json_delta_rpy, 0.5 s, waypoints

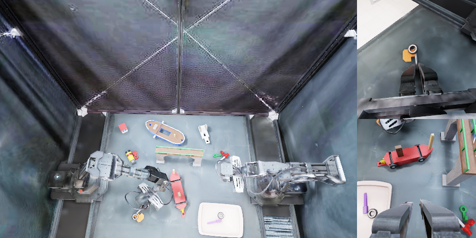R 0 -203 203, 0 57 -82, 100 0 0, 9. L -121 176 15, -53 53 -66, 70 71 1, 7. Camera -222 6 1251, 44 0 -90, 2 -100 1

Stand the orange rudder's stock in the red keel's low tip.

{"right": {"position": {"x": 0.1, "y": -0.1, "z": 0.1}, "rotation": {"roll": -0.1, "pitch": 0.0, "yaw": 0.0}}, "left": {"position": {"x": 15.6, "y": -10.8, "z": 33.9}, "rotation": {"roll": -0.4, "pitch": 0.2, "yaw": 0.9}, "grip": 0.00}}
